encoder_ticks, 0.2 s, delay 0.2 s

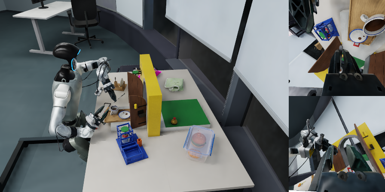R joints 2 -49 45 -8 92 -73 54, 218 -166 182, 64 37 68, 71 -62 -33, 28. L joints -101 38 -70 -20 18 5 -66, 272 -85 183, 40 -49 -77, 13 87 -48, 8. Camera 367 -1108 909, 6 82 -57, 100 -8 0
2070,1495,2564,1953,3094,1223,2657,28,898,2483,1257,1822,2248,2108,1298,8

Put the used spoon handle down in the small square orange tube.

2071,1495,2566,1951,3089,1223,2653,29,883,2477,1247,1826,2264,2088,1294,0
